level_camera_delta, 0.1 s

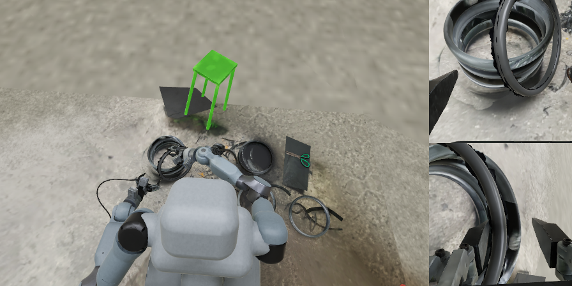R -272 1266 509, -80 52 30, -37 -82 44, 47. L -344 1245 343, 24 59 77, 95 4 -32, 101. Camera 1483, 2 91 41, 100 -2 0

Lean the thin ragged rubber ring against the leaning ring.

R507496491500500499501
